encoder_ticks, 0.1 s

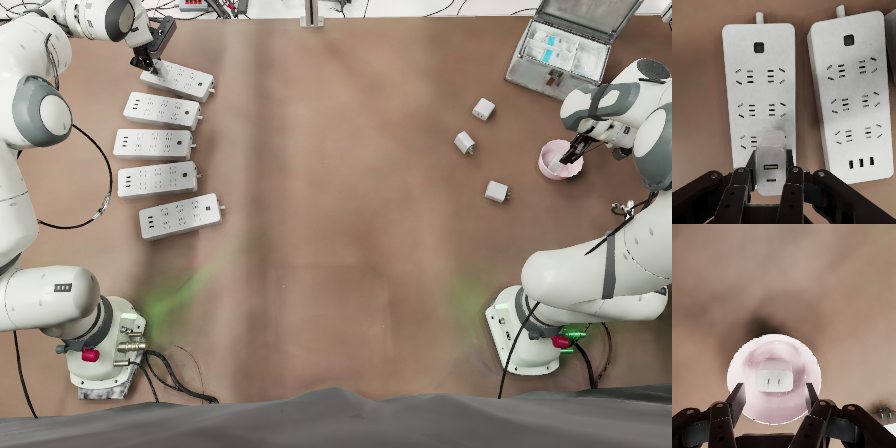R joints -12 6 -10 -145 2 150 101, 427 -705 93, -1 0 -100, -81 59 1, 64. L joints 5 51 -15 -73 13 123 100, 747 468 79, -1 -1 -100, -93 37 0, 29. Camera -169 -28 1210, 34 -2 -94, -3 -100 1
1910,2121,1932,404,2071,3756,3197,64,2103,2633,1877,1220,2201,3447,3187,29

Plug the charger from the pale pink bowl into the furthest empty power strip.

1911,2145,1936,408,2080,3777,3195,64,2103,2637,1874,1221,2198,3451,3188,0
